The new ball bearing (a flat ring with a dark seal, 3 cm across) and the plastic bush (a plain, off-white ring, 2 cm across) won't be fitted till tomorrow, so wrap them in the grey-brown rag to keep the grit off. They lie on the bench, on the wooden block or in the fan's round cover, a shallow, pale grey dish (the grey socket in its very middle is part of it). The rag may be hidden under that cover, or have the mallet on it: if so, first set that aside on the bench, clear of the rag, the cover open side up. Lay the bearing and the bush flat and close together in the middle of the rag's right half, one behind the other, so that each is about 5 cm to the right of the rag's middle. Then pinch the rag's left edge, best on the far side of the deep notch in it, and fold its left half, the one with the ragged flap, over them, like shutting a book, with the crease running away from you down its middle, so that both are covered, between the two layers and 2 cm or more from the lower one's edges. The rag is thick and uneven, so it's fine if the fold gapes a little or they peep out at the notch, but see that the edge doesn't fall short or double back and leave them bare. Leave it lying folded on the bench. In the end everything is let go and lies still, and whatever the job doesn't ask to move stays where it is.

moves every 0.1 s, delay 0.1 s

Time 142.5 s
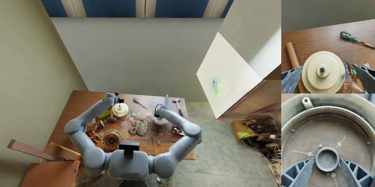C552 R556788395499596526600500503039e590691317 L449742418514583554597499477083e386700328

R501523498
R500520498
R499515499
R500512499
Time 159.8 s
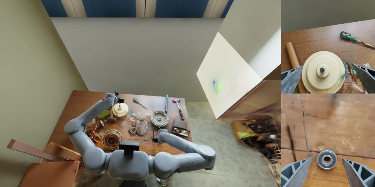C552 R548799333500600509600500503042e605703284 L449742418514583554597499477083e386700328

R501501499500500500486
R501501499500500499492
R501501499499500500492
R500501499499500500492
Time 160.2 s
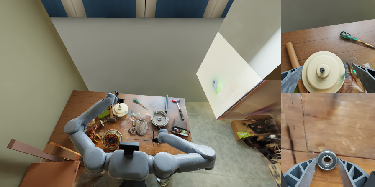C552 R548800333500600510600500503031e605703284 L449742418514583554597499477083e386700328

R500492499
R500483499
R500478502
R500479503
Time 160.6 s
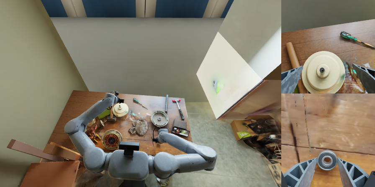C552 R548796332500600508600500503031e605702283 L449742418514583554597499477083e386700328

R500487503
R500494503
R500498501
hold
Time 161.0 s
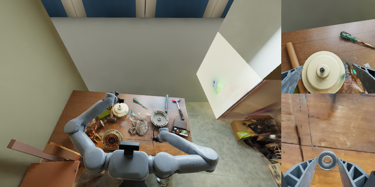C552 R548792333500600509600500503031e606701281 L449742418514583554597499477083e386700328

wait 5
R499501504e499501504
R497502513500500499490e497503515
R493504526500499498490e493505530
R485504537e488507543
R476503546502499498490e481508552
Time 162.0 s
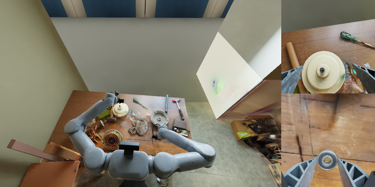C552 R547793340501600508600499503031e604702289 L449742418514583554597499477083e386700328

R466501552e473509558
R454499552e466510560
R447496549e460509557
R441494541501499502490e456508551
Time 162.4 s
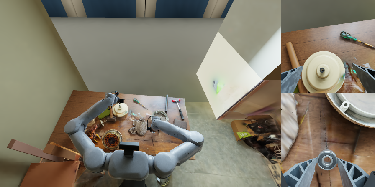C552 R535793360503600509600497502031e594706311 L449742418514583554597499477083e386700328

R440493533e456506543
R446492525500499502490e459504535
R455493516e467503525
R472496509e478502515
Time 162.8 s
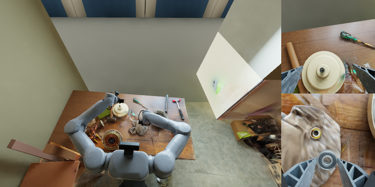C552 R514790373501600509600499502031e580708327 L449742418514583554597499477083e386700328

R487499503e490501506
R497500501
hold
hold
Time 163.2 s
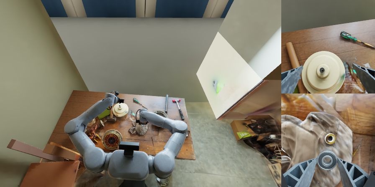C552 R509789374500600510600500503031e575708330 L449742418514583554597499477083e386700328

hold
R500509500
R501518501
R501520498
R500516497
R500509498499500500514
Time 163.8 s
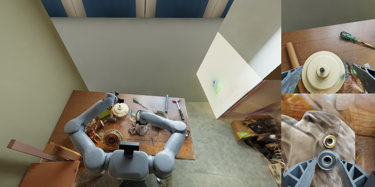C552 R509794375500599510600500503031e575710330 L449742418514583554597499477083e386700328

R500504499499500500514e499496501
R500501499499500501510e499495501
hold
hold
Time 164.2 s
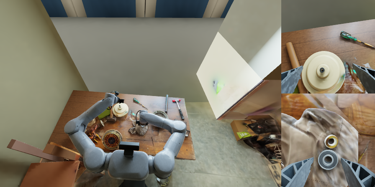C552 R509796375499600509600500503044e574710331 L449742418514583554597499477083e386700328

R501502499
hold
R501493500
R501484500
R499479502501500500496
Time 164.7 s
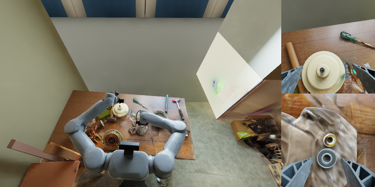C552 R509794374500600508600500503044e574709331 L449742418514583554597499477083e386700328

R499479502
R499487501
R500495501
Re499495501
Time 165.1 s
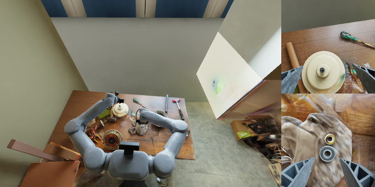C552 R509788375500600509600500503041e575706330 L449742418514583554597499477083e386700328

Re499495501
hold
R498499500
hold
